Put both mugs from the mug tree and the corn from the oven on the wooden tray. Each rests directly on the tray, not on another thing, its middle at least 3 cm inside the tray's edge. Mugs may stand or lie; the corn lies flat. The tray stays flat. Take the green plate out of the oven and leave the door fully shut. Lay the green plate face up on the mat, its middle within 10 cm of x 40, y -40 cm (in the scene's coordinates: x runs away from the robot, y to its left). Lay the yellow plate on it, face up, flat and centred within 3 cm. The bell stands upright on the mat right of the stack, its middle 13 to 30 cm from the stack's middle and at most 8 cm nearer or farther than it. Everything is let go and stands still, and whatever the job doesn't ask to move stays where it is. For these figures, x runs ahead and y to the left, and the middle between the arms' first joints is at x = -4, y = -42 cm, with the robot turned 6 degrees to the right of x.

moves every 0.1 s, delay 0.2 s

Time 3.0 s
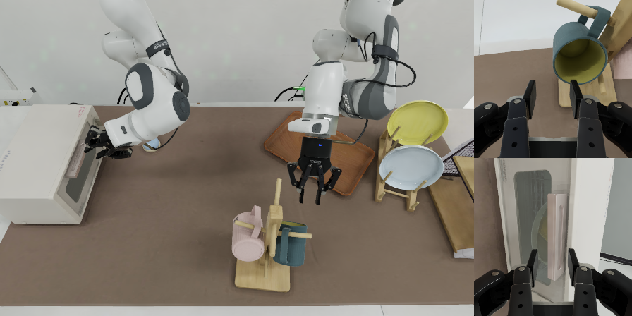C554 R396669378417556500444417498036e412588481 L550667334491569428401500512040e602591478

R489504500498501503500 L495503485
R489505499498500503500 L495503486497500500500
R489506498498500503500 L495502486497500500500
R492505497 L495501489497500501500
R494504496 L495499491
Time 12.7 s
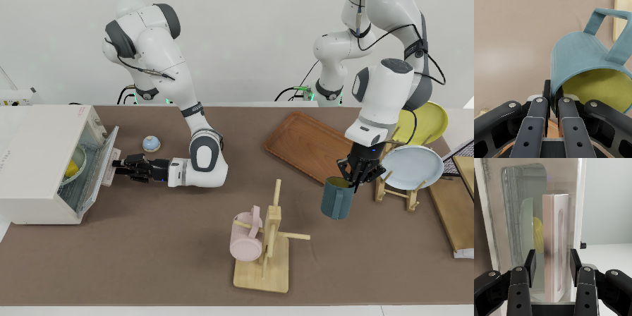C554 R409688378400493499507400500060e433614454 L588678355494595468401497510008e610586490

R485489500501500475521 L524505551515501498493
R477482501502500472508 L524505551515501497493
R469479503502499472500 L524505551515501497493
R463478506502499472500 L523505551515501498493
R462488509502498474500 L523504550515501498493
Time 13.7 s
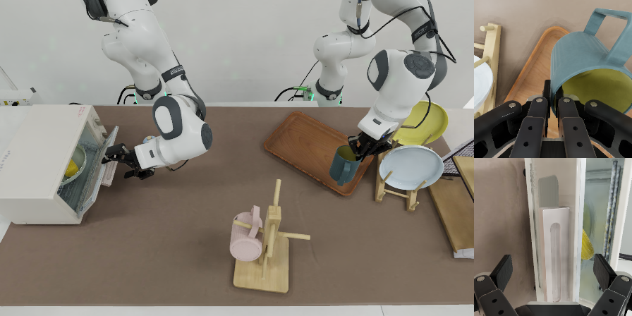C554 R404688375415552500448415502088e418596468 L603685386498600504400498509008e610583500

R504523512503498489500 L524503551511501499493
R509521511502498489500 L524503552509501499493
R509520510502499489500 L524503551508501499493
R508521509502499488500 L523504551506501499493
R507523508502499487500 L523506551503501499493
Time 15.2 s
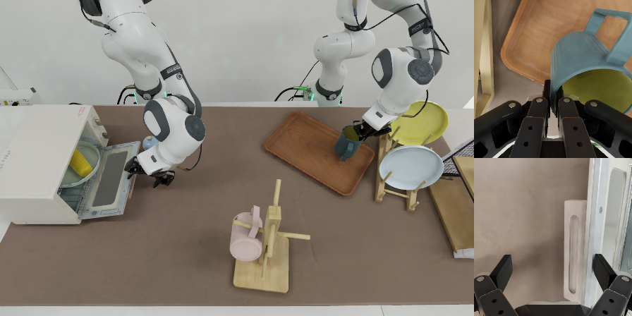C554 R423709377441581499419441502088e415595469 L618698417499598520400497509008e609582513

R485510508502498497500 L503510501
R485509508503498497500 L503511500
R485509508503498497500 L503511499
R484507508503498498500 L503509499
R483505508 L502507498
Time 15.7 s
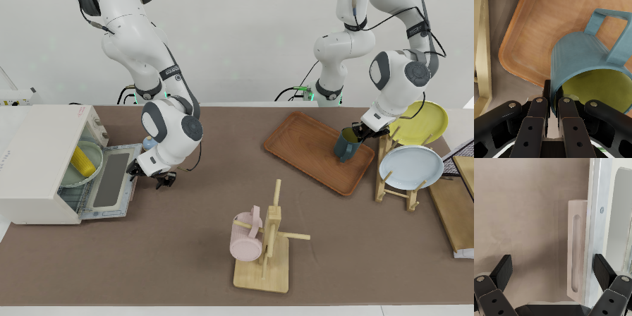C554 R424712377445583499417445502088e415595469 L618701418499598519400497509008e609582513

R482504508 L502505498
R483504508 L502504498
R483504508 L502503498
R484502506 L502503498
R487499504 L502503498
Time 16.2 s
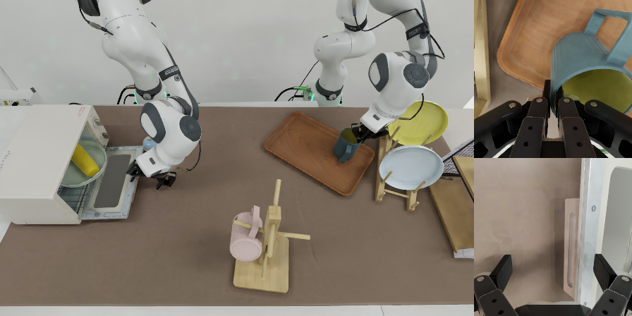C554 R423713377446584500416446500088e414594469 L618702418499598520400497509008e609582513

R492496503 L502502498
R497494502 L502502498
R500494501 L502502498
R500496500 L502502498
R499498499 L502502498
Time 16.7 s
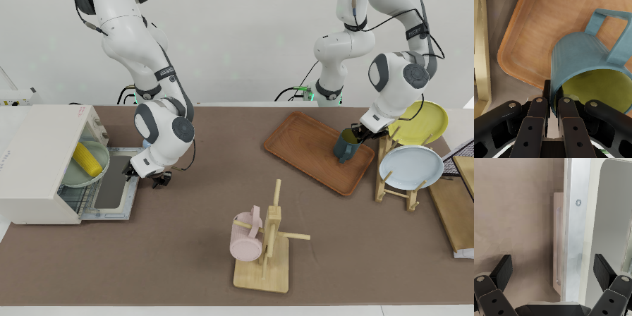C554 R420713379446584501416446499088e413594470 L619702418499598520401497510008e609582512

R498500498 L501502499
R499501498 L501502499
R499502498 L500502500
R500502499
R500502499
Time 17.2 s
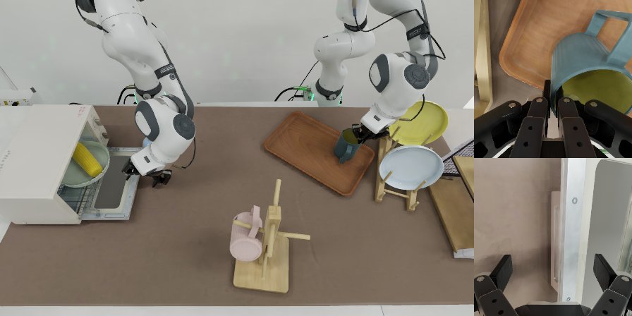C554 R420713379446584500416446499088e413593471 L619702418499598520401497510008e609582512

R500502499
R500502499
R500502499
R500502499
R501502499
R501502499
R502502499
R502501499
R502501499
R501500498
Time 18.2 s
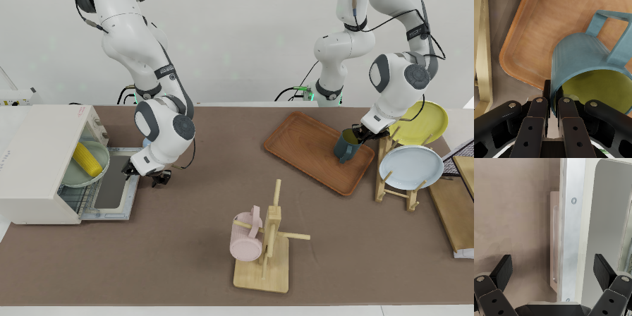C554 R420713379446584500416446499088e413593470 L619702417499598520401497510008e609582512

R500500498
R500499498
R500499498
R501499498
hold
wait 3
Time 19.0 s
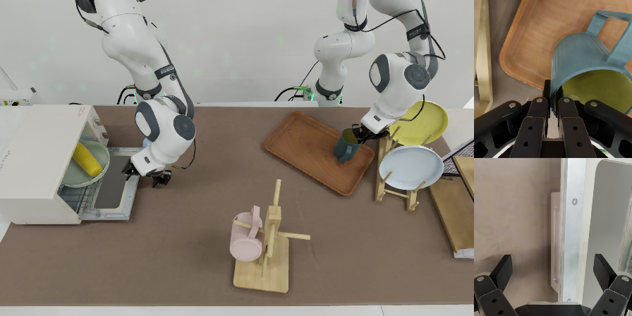C554 R420713378446584500416446499088e413593470 L619702417499598520401497510008e609582512

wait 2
L500502500501500500533
L500501500501500500533
L500501500501500500532
L499499500500500499519
L499480499500500499506
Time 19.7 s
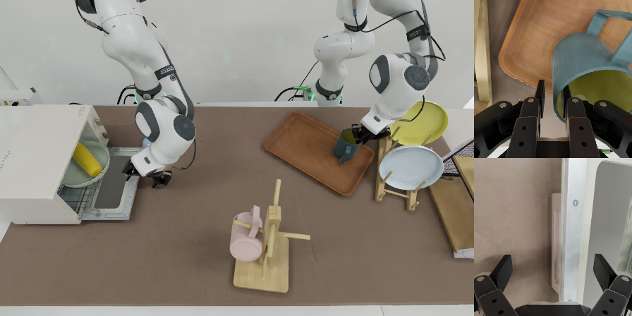C554 R420713378446584500416446499088e413594470 L619704418499598521401497510034e609582511

L499463499
L498450501
L499455505
L490457502499499499500
L480460499499497499500
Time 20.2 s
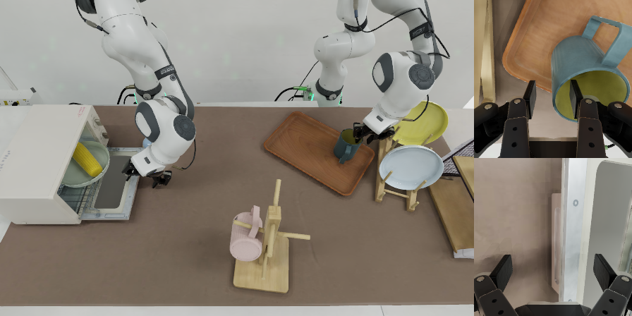C554 R420713378446584500416446499088e413594470 L619695414499598521401497510040e609582511

L479468500500497499500
L469475495500495499500
L461482491501493499500
L455487488501492500500
L452491485502492500500
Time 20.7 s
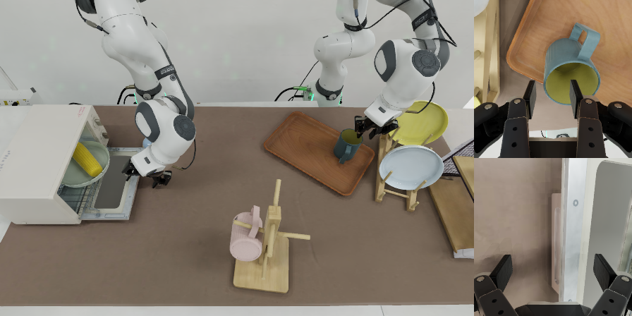C554 R420713378446584500416446499088e413594470 L611687410500598519400499509040e608582511

L451494482502491501500
L453496481502491501500
L453496480503491501500
L452495479503491501500
L453495480502492500500
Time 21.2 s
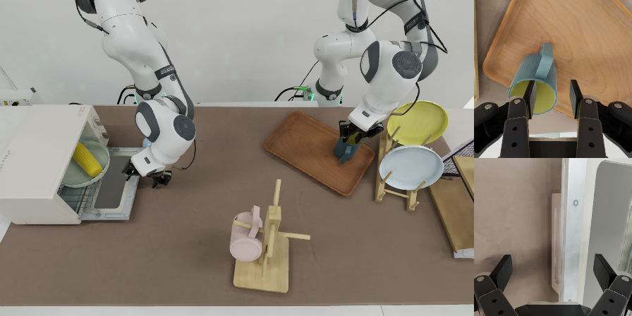C554 R420713378446584500416446499088e413594470 L597686403500598518400499503040e608583505

L452494480502492500500
L453494480502491500500
L455493481503491499500
L456493480502492499500
L456494479502492498500
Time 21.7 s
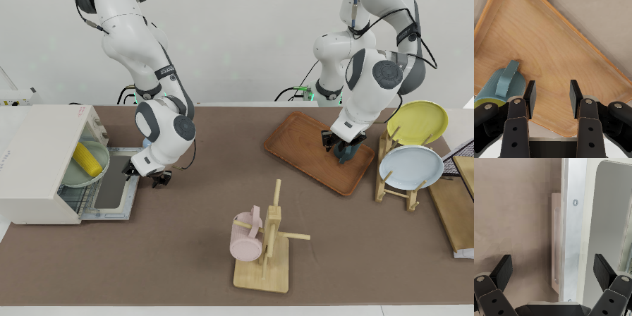C554 R420713378446584500416446499088e413594470 L581686394497598517400498495040e608585495

L459494480502493497500
L459494479497494497500
L459494478493495496500
L460494478489496496500
L461494478483497496500
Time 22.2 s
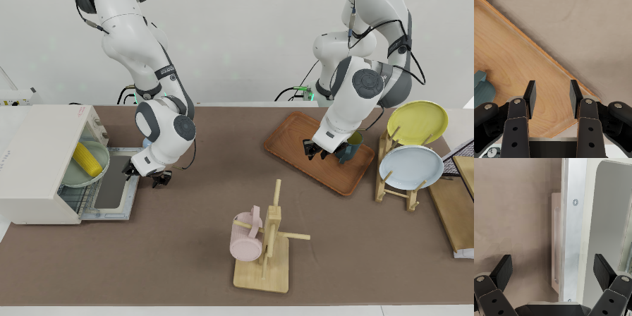C554 R420713379446584500416446499088e413594470 L565686385494599515401496489040e607588485

L462493479479498497500
L465494481476499497500
L468495486474500497500
L472495489473500497500
L474493493473500497500
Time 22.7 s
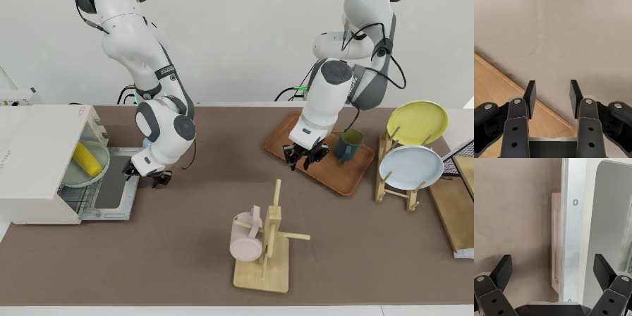C554 R420713379446584500416446499088e413594470 L549686373495599490401494491040e604589484

L475491495472500497500
L476489495472500497500
L475489495472500498500
L474489495473500499500
R503486502 L476490495476500500500
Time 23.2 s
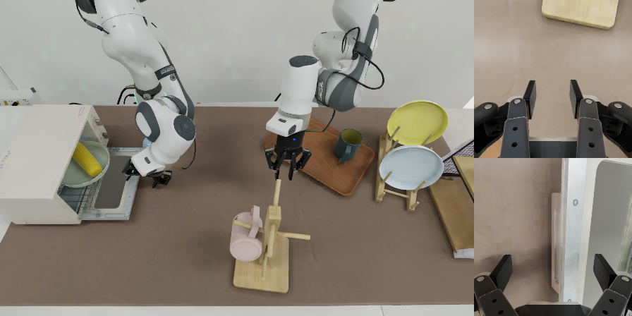C554 R420713379446584500416446499088e413593470 L537686365496589455400494497040e602588485

R507471503500498499500 L477492494479500500500
R510459504500497498500 L479493492481501501500
R500457514501492496460 L475493488479501501500
R489460523502487494460 L471492483477501501500
R475470531502482493460 L465491479475502502500
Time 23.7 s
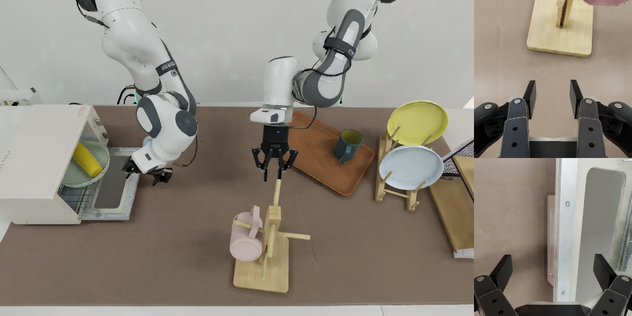C554 R422705378446584498416446496088e412591475 L529685362496573431400496501040e600590483

R466479537502480492460 L463490477473501501500
R461485539502479491476 L463489475472501501500
R460488540502479490482 L462488475472501502500
R462488540501479490500 L462487474471502502500
R464487539501479490500 L462486473471502502500
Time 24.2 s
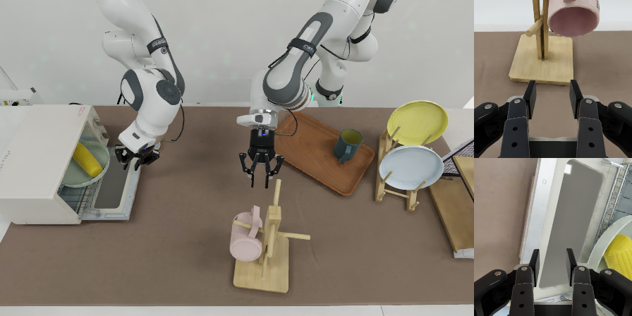C554 R411695387454588489417453470030e408584495 L516685354493544411400498507040e594595475

R467488537500480491500 L464487472473502502500
R472489534500482491500 L467487473476502503500
R477491529499485492500 L471487475479502503500
R486495522499490493500 L479486481485502503500
R490497518498492494500 L485485483490501503500
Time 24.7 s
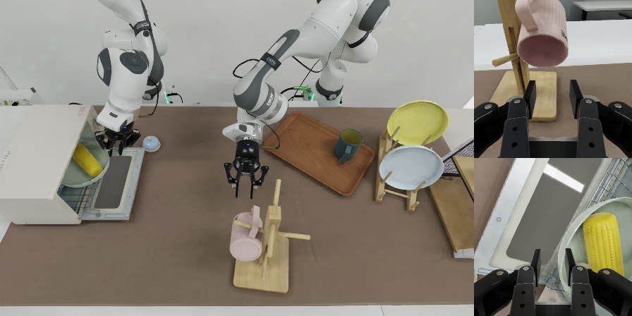C554 R400691396464592483422460451030e405582512 L507686347490519402401501510040e588601468

R493498515499493494500 L489483484493501503500
R494498514499493494500 L490481484493501503500
R494498513498494495500 L491482486494501503500
R495497512498494495500 L490485488494501502500
R496498512498494495500 L490486489495502502500
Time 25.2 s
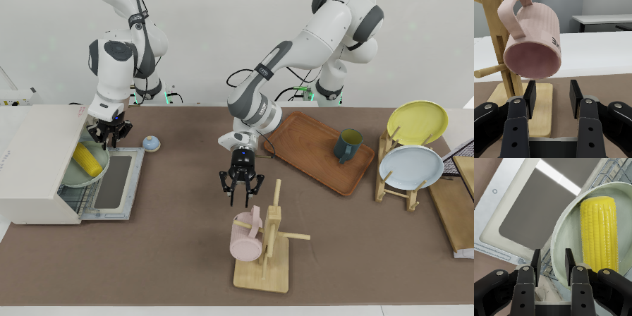C554 R395689400468593481426463443030e403582521 L504686341490514401400501510040e585607464

R497497512498494494500 L490487489495502502500
R498498512498495494500 L490487490495502502500
R501498510498496495500 L490486493495502502500
R503499508498497495500 L490486496496502502500
R506500507497498496500 L491486498496502502500
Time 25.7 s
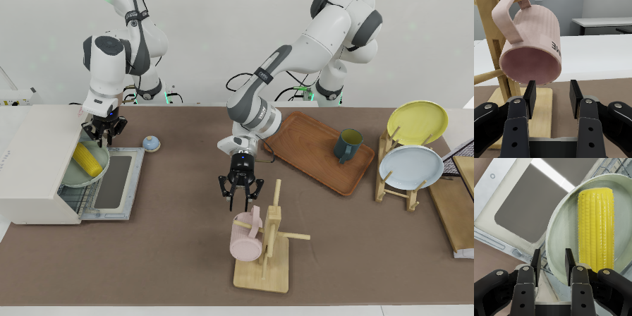C554 R392688402470593481428465440030e402583525 L504686337490513401400501510040e584608462

R506501506497499496500 L491485499496502502500
R506501506498499496500 L492485499496502502500
R506501505498499496500 L492485499496502502500
R504500505498499496500 L493487500497501502500
R502500504498499497500 L496491501
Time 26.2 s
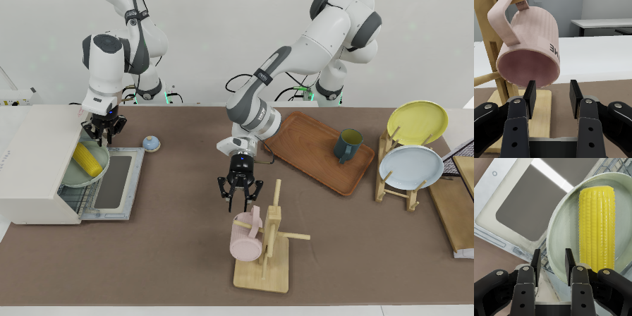C554 R393688403472594480428466439030e401583526 L503685337489511401401501511040e584609462

R501499503 L498494502
L501496501
L503497501
L503498501
R500501498 L503498501
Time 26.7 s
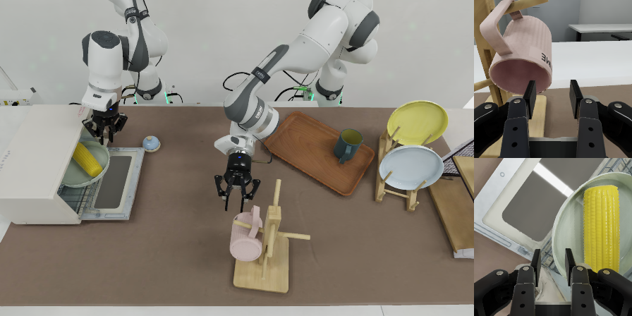C554 R393688404475594477428466439030e400583529 L501683337489510401401499511040e583609462

R500501498 L502498502
R500501498 L502498502
R500501498 L502499502
R500501498 L502500502
R500501498 L502501502
R500501498 L502501502
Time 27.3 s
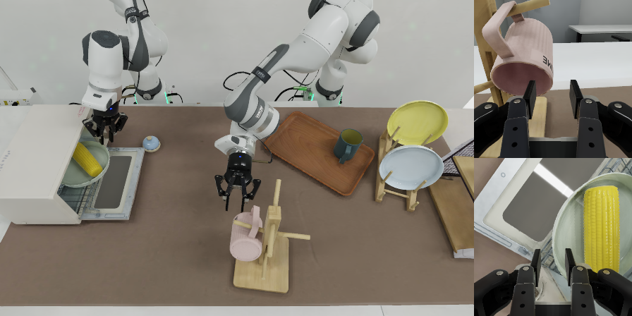C554 R393688404475594477428466439030e400584530 L501682336489509401401499511040e583609462

R500501498 L502501502
R500501498 L502500502
R500501498
R500501498
R500501498
R500501498
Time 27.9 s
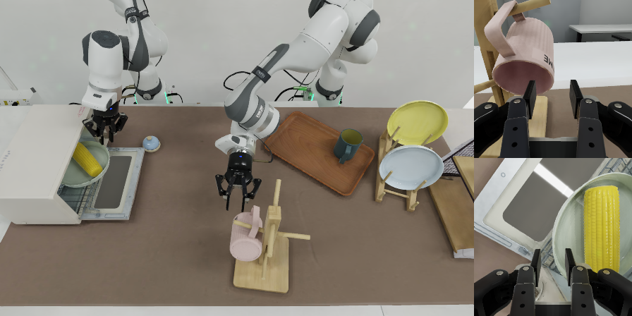C554 R393688404475594478428466439030e400583529 L502682337489509401401500511040e583608463

R500500498
hold
hold
hold
hold
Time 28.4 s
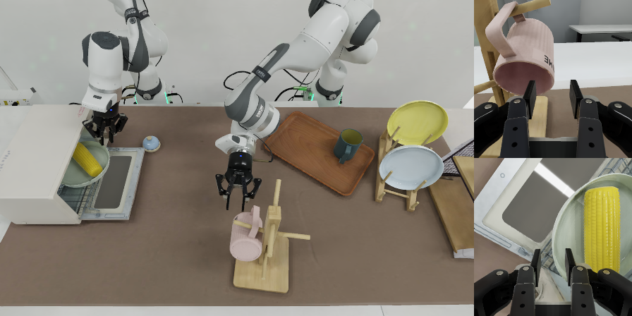C554 R393688404475594478428466439030e400583528 L502682337489509401401500511040e583608463

hold
R497508499 L499502488
R495517497 L497503477
R492525495 L495504466
R489529496 L491506459
R488523498 L489510464
R487518499 L488512468
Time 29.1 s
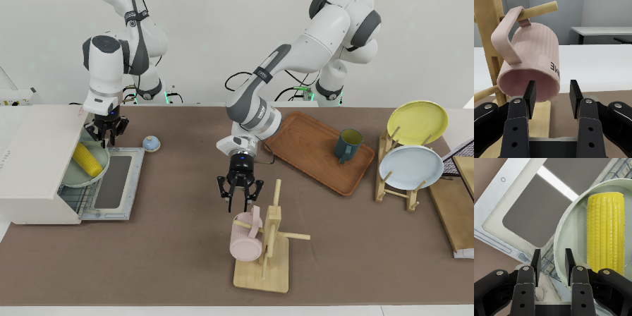C554 R394693402476595478428468438030e401583525 L503680332490508401400498510040e583610461

R488514499499501503500 L487512472501502497500
R489508500499501503500 L487509478501502497500
R490505501498502502500 L488508483501502497500
R491503502498502502500 L490507487501502496500
R491501502498502502500 L491507490501502496500
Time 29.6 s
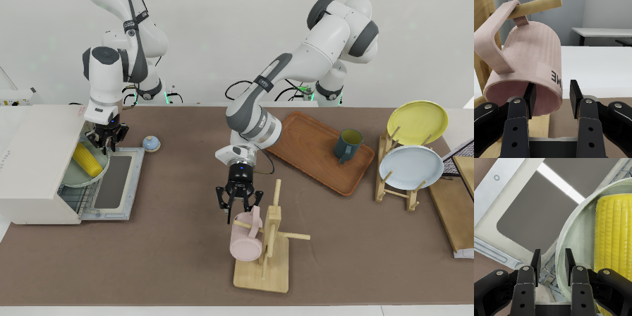C554 R393698401477595479428469438030e401582520 L502682326491508401400496509040e582614457

R491501502498501502500 L491506491501503496460
R492501502498501502500 L491506491501503496460
R493502503499501502470 L493505490500502497462
R496502503499501501470 L495502492500501499479
R498501502500500501471 L497501494500500500490
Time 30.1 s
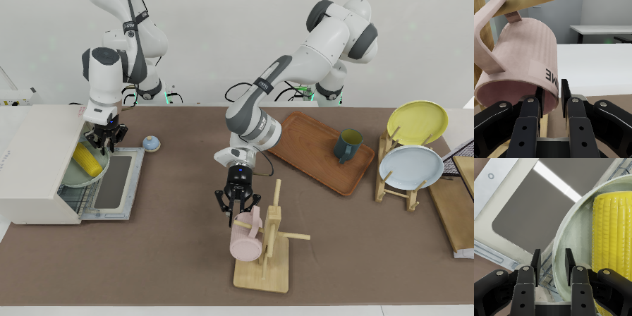C554 R391698401475594478428467439030e401582519 L501683324489509401401499511010e582616456

R500499501500500500487 L498500498500500500490
L498498501500500500490
L498495502
R500494501 L497492503
R500489501 L497489503
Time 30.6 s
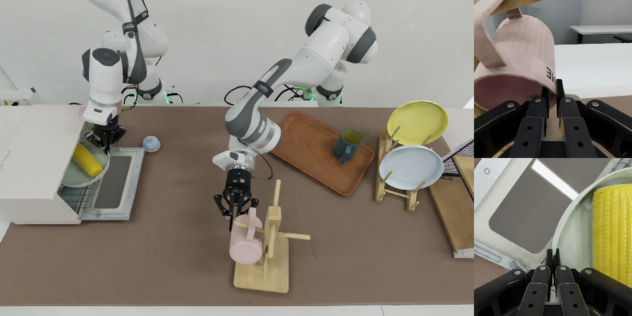C554 R390699401475594478428466439004e401582519 L500683322489509401401500511010e581618455

R500486501 L498489503
R500483501 L499490503
R500480501 L500492504
R500481501 L500493504
R501484501 L500493504
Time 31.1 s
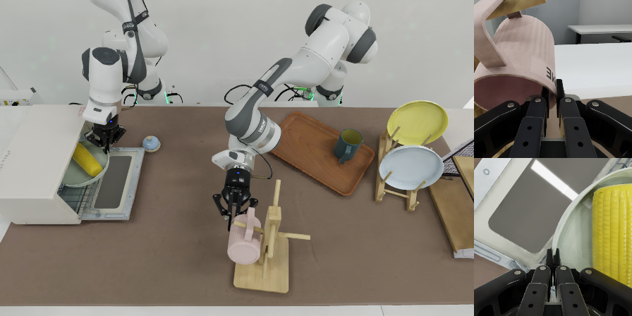C554 R390697401474594477428466440004e401582520 L499682322488509401401500512010e581618455

R502487502 L500493504
R503490502 L501493504
R503491502 L502494504
R504492501 L503495503
R504494501 L504495503
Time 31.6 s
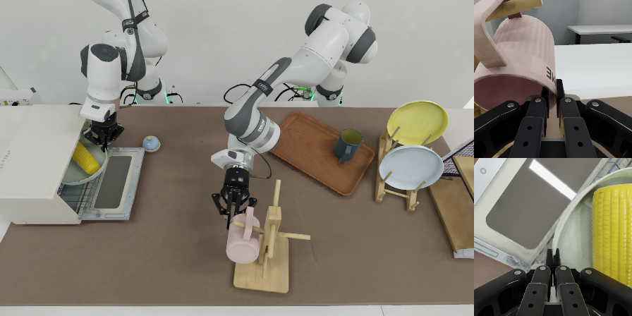C554 R389695401474594478428466440004e401582522 L498682323488509401401500512010e581618455

R504497501 L504497502
R503500501 L504499503
R501501500 L503501503
L503502503
L503501502
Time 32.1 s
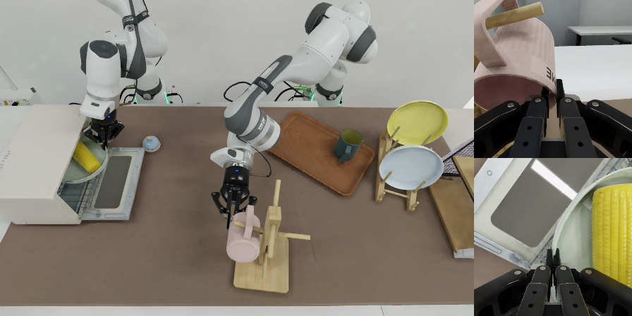C554 R391693402474594478428466439004e401582523 L499680323488509401401499512010e581617456

L502500501
hold
hold
hold
hold
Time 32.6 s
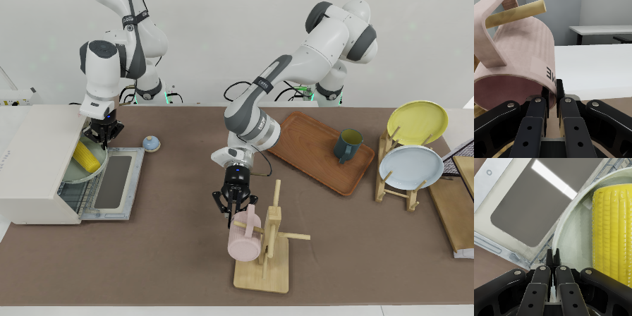C554 R390693402475594478428467439004e401582523 L499680323489509401401500511010e581616456

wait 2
L492500500
L485500501
L472496503
L461493505
L453491504
L450492502
L458496508503500500490
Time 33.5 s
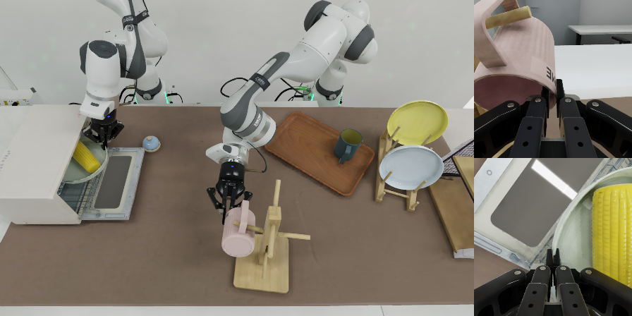C554 R390693402475594478428467439004e401582523 L492678327489510401401499511010e579617457

L466500514506499500490
R515501500 L481502524511499500490
R529501500 L493502532513498500490
R542501500 L502499539515499500490
R548501501 L509498546516500500490
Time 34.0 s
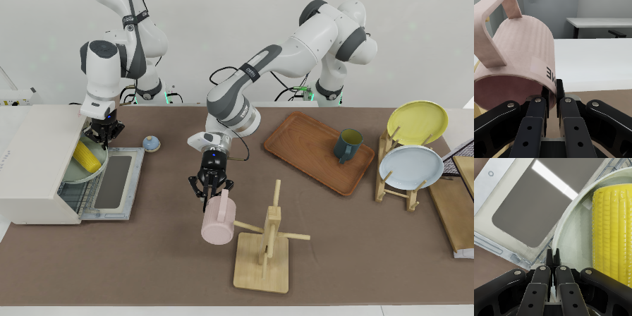C554 R395693401476594478429467438004e401582523 L482678336491521403400497508010e577614461

R548500500 L512497549516501501490
R546499499 L517498549517500501490
R545498497500503501497 L520499548517500501490
R545499496500503501497 L524500545517499501490
R545500496500503501497 L527501543516498502490
